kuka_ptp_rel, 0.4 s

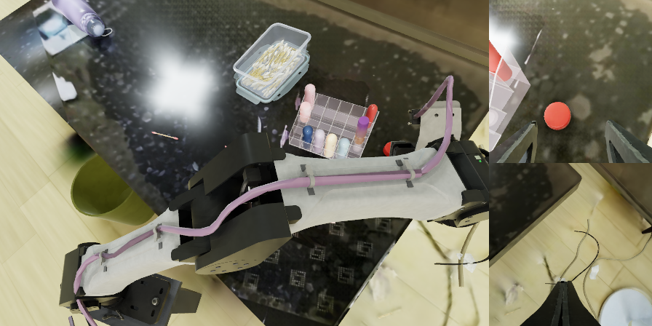R joints -7 73 59 -38 -6 -26, 342 -339 204, 62 1 -78, 27 -94 20, 0. L joints -64 151 130 -49 -49 -66, 364 -142 66, 78 12 -62, 19 -98 4, 50. Camera 52 -1 554, 39 26 -88, 28 -95 -15

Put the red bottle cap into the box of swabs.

R: PTP_REL {A1 0.05, A2 -0.18, A3 -0.03, A4 -0.07, A5 0.05, A6 0.03}
L: PTP_REL {A1 -0.08, A2 0.20, A3 0.23, A4 -0.14, A5 -0.24, A6 0.04}
L: GRIP(48.2)
